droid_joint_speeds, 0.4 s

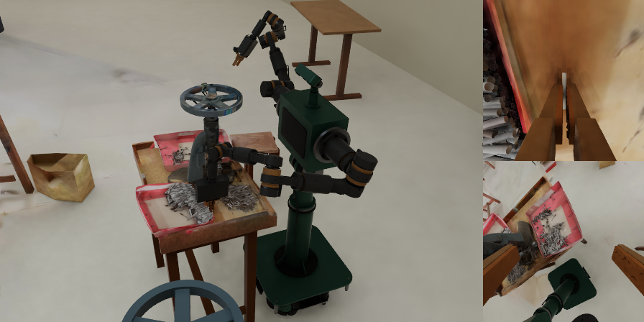R joints 98 30 143 115 123 -97 -94, 183 -491 426, 58 -1 -81, -51 -78 -36, 72. L joints -17 95 26 -70 -114 71 19, 506 86 20, 6 0 -100, -100 -7 -6, 2. Camera 872 1473 1243, -28 -78 -56, -94 34 0

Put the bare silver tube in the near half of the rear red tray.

[0.00, 0.00, 0.00, 0.00, 0.00, 0.00, 0.00, 0.00, -0.20, 0.00, -0.15, 0.06, -0.15, 0.24, 0.05, 1.00]
